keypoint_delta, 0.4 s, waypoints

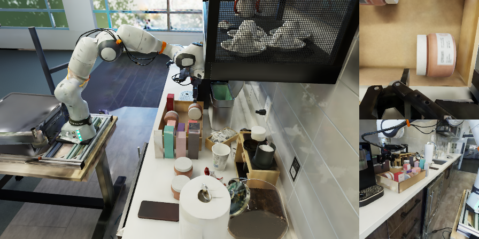R 99 719 1310, 0 100 0, 10 0 99, 87. Camera 862, 0 55 83, 100 0 0

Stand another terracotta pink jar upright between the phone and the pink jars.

R498565500499500497500500506
